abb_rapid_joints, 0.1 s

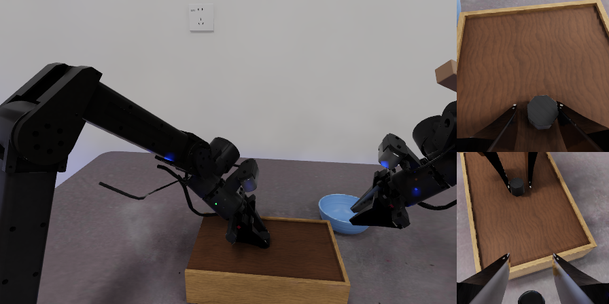R joints 3 85 66 -53 -43 -67, 306 -172 166, 18 68 -71, 97 -25 0, 39. L joints -31 108 73 -26 36 51, 325 -6 84, 1 -70 -71, -100 0 -2, 34. Camera -195 -17 478, 92 14 -38, 15 -99 0
T_ROB_R: MoveAbsJ [2.7,84.9,66.0,-52.9,-42.9,-66.6], vmax, fine, tool0;
T_ROB_R: g_MoveTo 38.8;
T_ROB_L: MoveAbsJ [-31.0,108.3,72.6,-25.6,36.2,50.9], vmax, fine, tool0;
T_ROB_L: g_MoveTo 33.9;

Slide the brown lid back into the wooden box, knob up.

T_ROB_R: g_MoveTo 39.7;
T_ROB_L: MoveAbsJ [-30.9,108.4,72.6,-26.4,36.9,51.2], vmax, fine, tool0;
T_ROB_L: g_MoveTo 68.1;
